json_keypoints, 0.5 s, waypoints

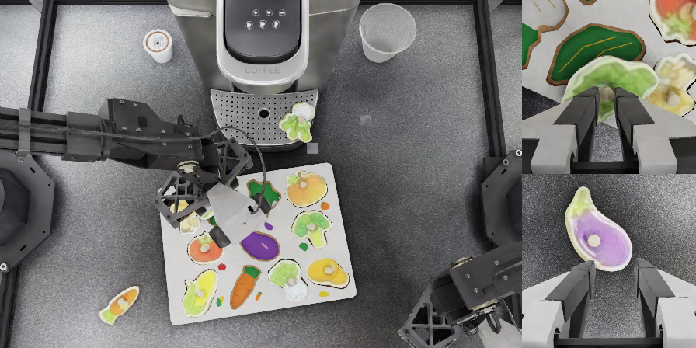R -167 -258 60, -19 -15 -97, -66 75 1, 28. L 17 88 39, -9 -5 -99, -65 76 2, 10. Camera -138 -1 792, 25 1 -97, 0 -100 -1
{"right": {"points": [-144.3, -239.8, 176.2, -150.9, -275.7, 59.4, -182.4, -239.7, 59.9]}, "left": {"points": [27.8, 93.3, 158.0, 7.3, 99.1, 38.9, 26.7, 76.6, 38.2]}}

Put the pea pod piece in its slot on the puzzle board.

{"right": {"points": [-144.3, -246.3, 167.0, -149.5, -285.9, 51.3, -181.9, -249.7, 50.5]}, "left": {"points": [26.2, 86.0, 157.7, 8.2, 85.1, 38.7, 21.3, 70.0, 38.5]}}
